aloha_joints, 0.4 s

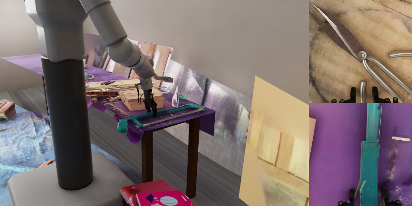R joints 20 21 -55 -77 91 37 -58, 360 -132 19, 19 -1 -98, -6 -100 0, 42. L joints -5 84 70 -75 -96 14 -13, 203 547 47, 23 -8 -97, 11 -99 11, 27. Camera -376 -1157 500, 56 76 -32, 81 -59 0
[-0.085, 1.470, 1.216, -1.302, -1.667, 0.240, -0.232, 0.38, 0.343, 0.360, -0.961, -1.337, 1.591, 0.637, -1.016, 0.60]

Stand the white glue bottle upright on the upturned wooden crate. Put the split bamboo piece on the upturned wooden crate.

[-0.090, 1.618, 1.208, -1.461, -1.722, 0.261, -0.209, 0.39, 0.336, 0.400, -0.904, -1.500, 1.701, 0.683, -1.182, 0.61]
